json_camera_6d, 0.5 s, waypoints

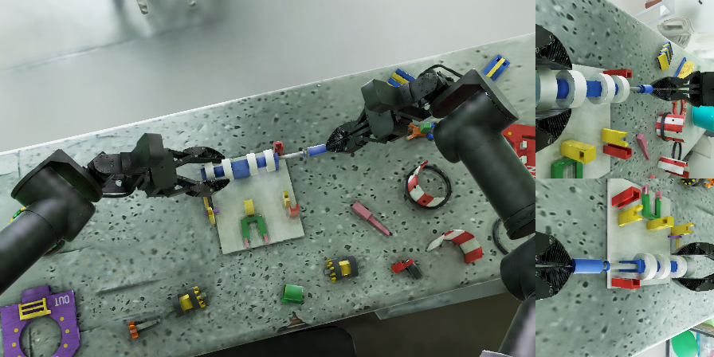R 136 -67 1038, -69 37 62, -23 -93 30, 0. L -98 -15 1021, 85 -3 53, 22 93 -30, 43. Camera 1018, 0 -31 -95
{"right": {"position": [0.136, -0.067, 1.038], "rotation": [-0.691, -0.067, -0.719, -0.226, -0.926, 0.303], "gripper": 0.000}, "left": {"position": [-0.098, -0.015, 1.021], "rotation": [0.484, -0.373, -0.791, 0.218, 0.927, -0.304], "gripper": 0.043}}

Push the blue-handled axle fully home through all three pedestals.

{"right": {"position": [0.121, -0.063, 1.038], "rotation": [-0.691, -0.067, -0.719, -0.227, -0.925, 0.304], "gripper": 0.000}, "left": {"position": [-0.098, -0.015, 1.021], "rotation": [0.483, -0.373, -0.792, 0.217, 0.927, -0.305], "gripper": 0.000}}
